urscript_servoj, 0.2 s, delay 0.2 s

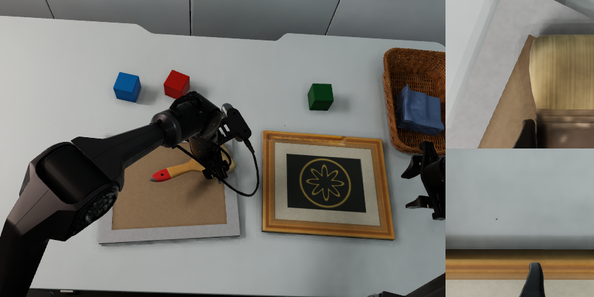R joints -38 108 -63 10 53 51, 274 -462 66, 0 16 -99, -100 5 1, 63. L joints -42 132 -97 -2 55 20, 343 -10 50, 3 -6 -100, -88 -47 0, 74. Camera 3 1 852, 42 -5 -91, 0 -100 6
servoj([-0.6554, 1.8814, -1.0936, 0.1717, 0.9203, 0.8964]) # right
rq_move(95) # right
servoj([-0.7265, 2.3026, -1.7007, -0.0396, 0.9579, 0.3521]) # left
rq_move(66) # left

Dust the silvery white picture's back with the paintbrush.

rq_move(94) # right
servoj([-0.5662, 2.1343, -1.3477, -0.0673, 0.7820, 0.5219]) # left
rq_move(170) # left
